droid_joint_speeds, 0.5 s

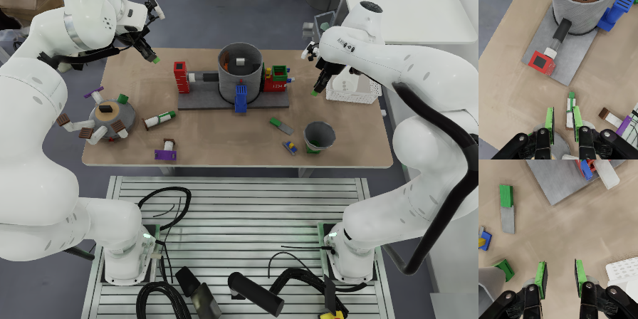R joints 6 0 3 -122 14 120 -62, 517 -286 129, -5 21 -98, 91 -40 -14, 34. L joints -4 -21 -3 -123 -17 117 57, 504 287 302, 22 -29 -93, -84 -55 -3, 22. Camera -192 25 1009, 43 -2 -91, 0 -100 2

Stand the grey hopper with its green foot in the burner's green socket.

[-0.12, -0.68, -0.03, -0.51, -0.01, -0.30, 0.86, 0.59, 0.00, 0.00, 0.00, 0.00, 0.00, 0.00, 0.00, 0.74]
